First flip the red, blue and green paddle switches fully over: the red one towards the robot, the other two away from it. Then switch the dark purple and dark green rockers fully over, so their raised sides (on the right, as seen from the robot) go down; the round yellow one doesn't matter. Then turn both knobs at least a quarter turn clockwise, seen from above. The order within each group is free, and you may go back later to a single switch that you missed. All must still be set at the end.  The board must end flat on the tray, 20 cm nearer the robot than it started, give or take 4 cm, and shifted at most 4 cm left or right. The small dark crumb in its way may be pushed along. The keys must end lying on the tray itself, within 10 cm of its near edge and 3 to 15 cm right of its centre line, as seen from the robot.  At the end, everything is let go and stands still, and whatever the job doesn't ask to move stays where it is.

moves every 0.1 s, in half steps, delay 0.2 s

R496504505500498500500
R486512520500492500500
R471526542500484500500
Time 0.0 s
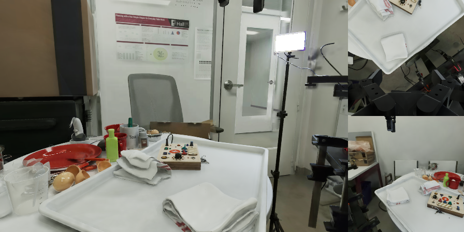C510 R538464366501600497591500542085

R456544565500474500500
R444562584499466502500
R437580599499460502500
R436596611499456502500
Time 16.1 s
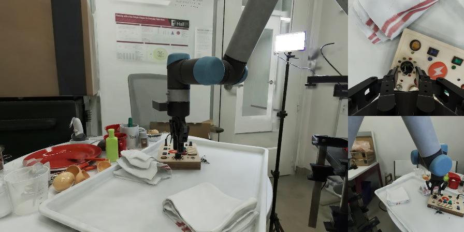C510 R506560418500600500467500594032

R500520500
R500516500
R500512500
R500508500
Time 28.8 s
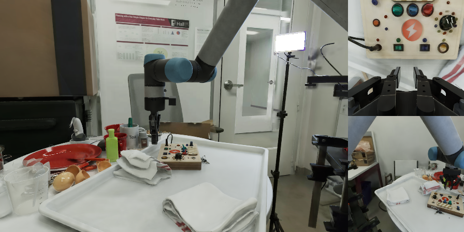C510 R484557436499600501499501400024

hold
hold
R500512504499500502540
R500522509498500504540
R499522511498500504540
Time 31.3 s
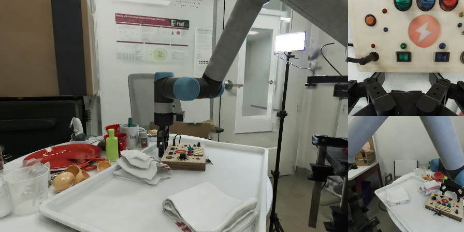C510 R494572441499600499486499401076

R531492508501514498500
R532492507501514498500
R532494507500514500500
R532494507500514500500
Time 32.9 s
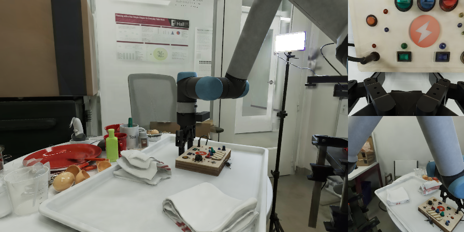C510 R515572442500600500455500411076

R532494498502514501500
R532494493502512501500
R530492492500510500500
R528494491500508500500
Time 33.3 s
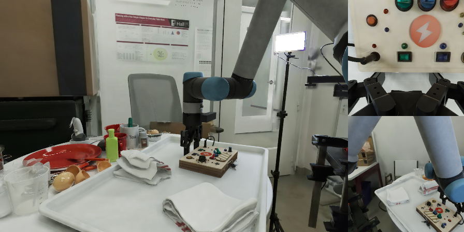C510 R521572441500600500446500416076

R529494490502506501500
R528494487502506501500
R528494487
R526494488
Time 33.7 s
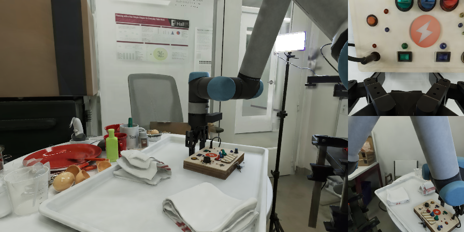C510 R526572439500600500443500418076

R528494487
R524494487500502500500
R520494490
R514494493
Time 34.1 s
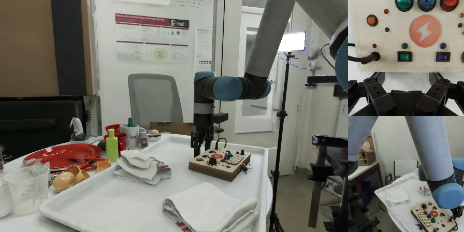C510 R531571436500600499442500419076

R512494494
R507494499
R504496502
R499492506
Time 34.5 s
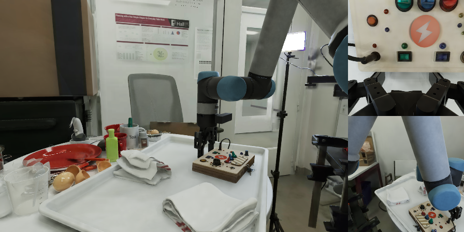C510 R533571434500600499441499419076

R494488508
R495476506
R496466505
R498460504
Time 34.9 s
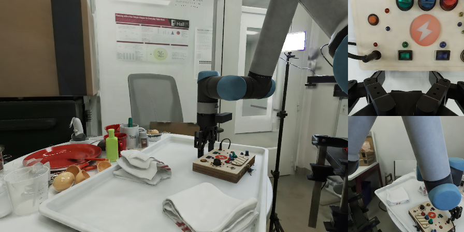C510 R532570435500600499441499419076

R498460504
R498470504
R500468500502500501509
R503468499502500501509
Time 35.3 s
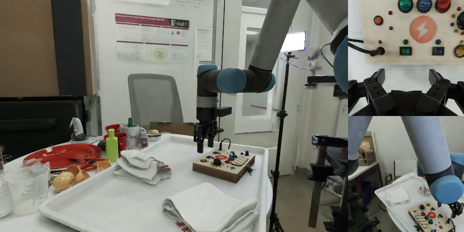C510 R532564435500600499441499419076

R503460499502500501508
R504462500
R505462498
R506462496
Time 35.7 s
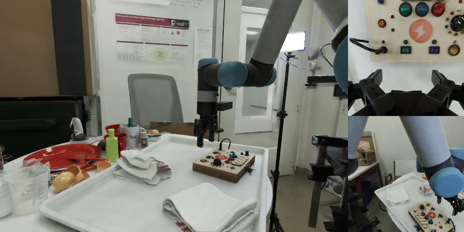C510 R533560435500600500441500419084

R505462498
R504472500
R508476497
R512476493
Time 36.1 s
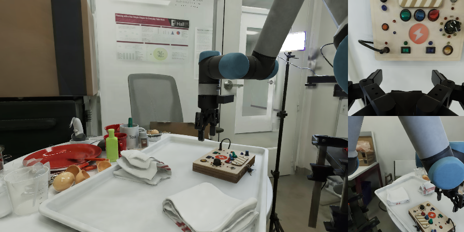C510 R533553434500600500441500419084

R517468488
R519468489
R519468489
R518470491
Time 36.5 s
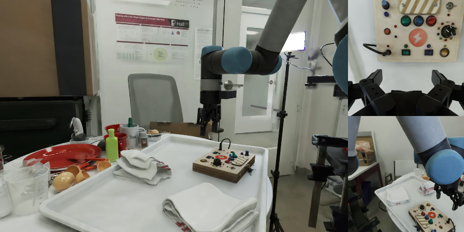C510 R536549433500600500441500419084

R516468490
R513474491
R516476490
R519478487
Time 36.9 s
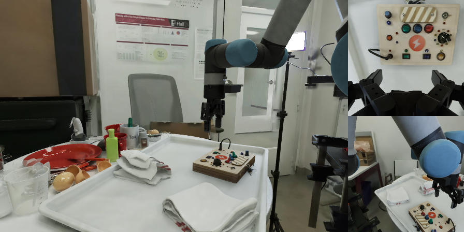C510 R538545431500600500441500419084

R522474486
R522474486
R522474486
R523474484
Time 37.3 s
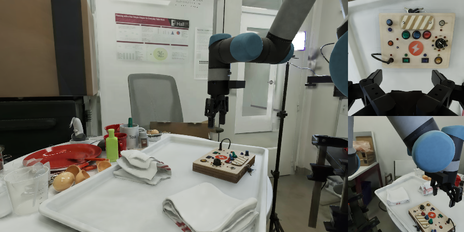C510 R542541428500600500441500419084

R523474484
R515482492
R506490496
hold
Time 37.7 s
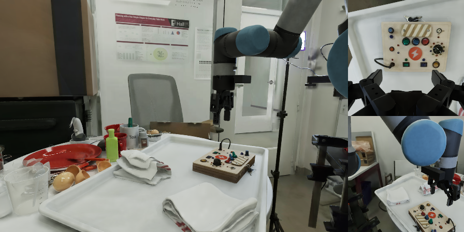C510 R545538426500600500441500419084

hold
hold
hold
hold
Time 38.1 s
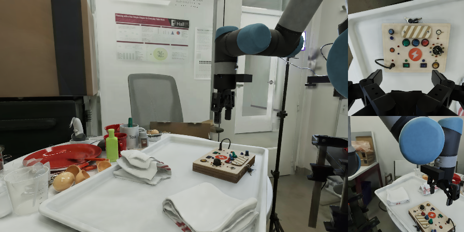C510 R545537426500600500441500419084

hold
hold
hold
hold
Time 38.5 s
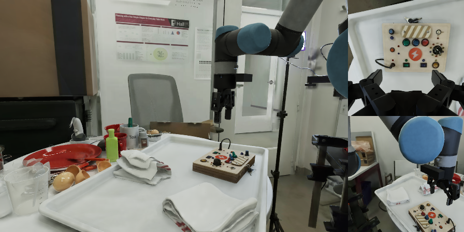C510 R545537426500600500441500419084

hold
hold
hold
hold
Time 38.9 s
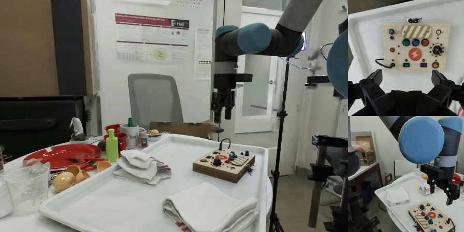C510 R545537426500600500441500419084

done
